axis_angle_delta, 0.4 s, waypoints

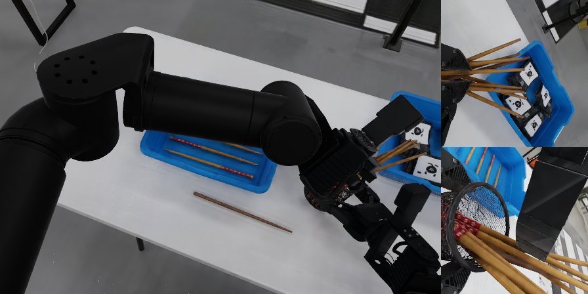R 515 -55 94, 64 66 -41, 55 -75 -36, 86. L 538 -95 188, 56 -34 -76, -56 -83 -5, 16. Camera 136 43 835, 42 18 -89, 40 -92 0

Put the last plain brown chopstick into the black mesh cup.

right position: 0.0 0.0 0.0; rotation: 0.19 -0.97 -0.11 0.1; gripper: 4.5
left position: -1.2 0.9 1.4; rotation: 0.77 0.16 -0.61 1.1; gripper: 1.6
